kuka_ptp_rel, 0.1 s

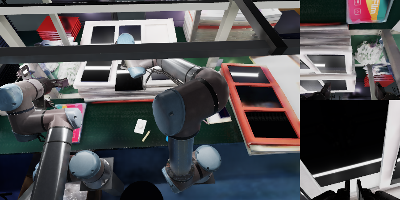R joints 114 -74 98 -143 -99 35, 596 89 238, 51 5 -86, 18 97 16, 14. L joints 94 -135 137 -143 -94 5, 354 413 361, 78 -1 -63, 3 100 2, 81. Camera -189 2 972, 56 -3 -83, -5 -100 1

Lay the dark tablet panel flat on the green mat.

R: PTP_REL {A1 2.18, A2 -0.50, A3 3.69, A4 -6.96, A5 -3.68, A6 5.94}
R: GRIP(37.6)
L: PTP_REL {A1 4.89, A2 3.92, A3 -0.51, A4 -0.43, A5 -3.18, A6 4.89}
L: GRIP(74.7)
